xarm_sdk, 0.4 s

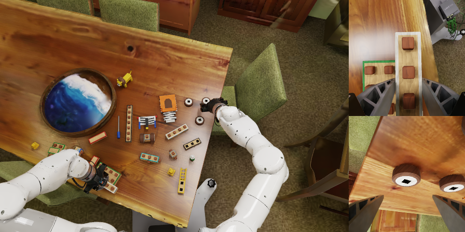R 685 -244 58, 68 20 -71, -29 96 0, 70. L 256 303 66, -13 -21 -97, -85 53 0, 31. Camera 55 -39 1285, 41 -1 -91, -4 -100 -1
right.set_servo_cartesian([685.1, -243.7, 58.5, 180.0, 44.9, -163.2])
right.set_gripper_position(726)
left.set_servo_cartesian([256.0, 302.5, 66.1, 179.9, -14.5, -121.7])
left.set_gripper_position(326)

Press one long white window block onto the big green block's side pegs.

right.set_servo_cartesian([685.2, -243.7, 58.6, 180.0, 44.9, -163.2])
right.set_gripper_position(724)
left.set_servo_cartesian([256.6, 303.7, 60.6, 180.0, -14.4, -121.7])
left.set_gripper_position(193)
